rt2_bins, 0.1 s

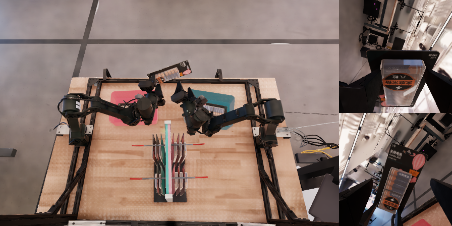R 175 -53 258, 98 19 6, 16 -55 -82, 79. L 232 75 219, 99 -17 2, 4 31 95, 56. Camera -312 -7 1026, 42 2 -91, 1 -100 -1

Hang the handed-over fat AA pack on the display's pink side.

0 131 129 128 131 129 126 0 128 127 128 127 127 129 207
